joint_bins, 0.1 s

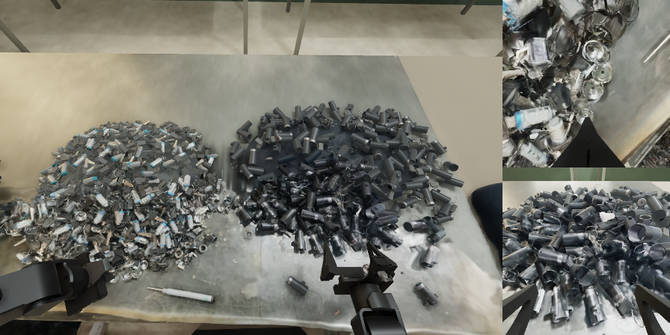R joints 5 4 -1 -105 -5 -1 32, 437 -226 97, 93 0 -38, -1 -100 0, 99. L joints 48 -60 -78 85 54 -30 -48, 382 337 32, 10 -18 -98, -86 -50 0, 0. Camera 361 13 646, 46 -3 -89, -1 -100 2

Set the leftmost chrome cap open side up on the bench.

128 128 128 128 128 128 128 253 128 129 127 126 127 128 130 0
